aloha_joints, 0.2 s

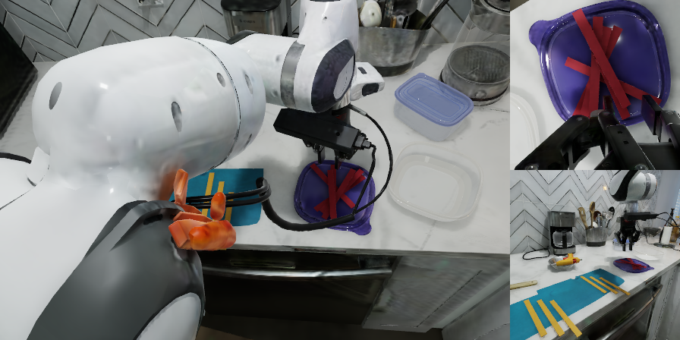R joints -15 -4 -1 -126 -5 119 3, 478 -153 88, -9 -7 -99, 27 96 -9, 33. Camera 27 -191 702, 53 25 -81, 26 -96 -12
[-0.266, -0.072, -0.010, -2.199, -0.089, 2.078, 0.050, 0.38]

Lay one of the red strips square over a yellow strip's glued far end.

[-0.269, -0.260, -0.047, -2.465, -0.188, 2.233, -0.331, 0.37]
